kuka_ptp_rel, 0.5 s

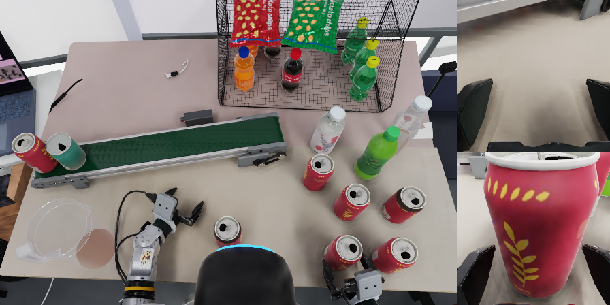R joints 46 -21 -23 -21 32 -10 36, 168 -231 39, 93 27 -24, 28 -96 -2, 82. L joints -1 22 4 -7 -17 17 -30, 316 155 19, 84 -44 -33, -45 -89 5, 82. Camera 10 -6 853, 47 6 -88, 4 -100 -4

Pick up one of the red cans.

R: PTP_REL {A1 -2.01, A2 -0.43, A3 0.88, A4 -0.08, A5 -0.84, A6 1.56, A7 -1.50}
R: GRIP(78.4)
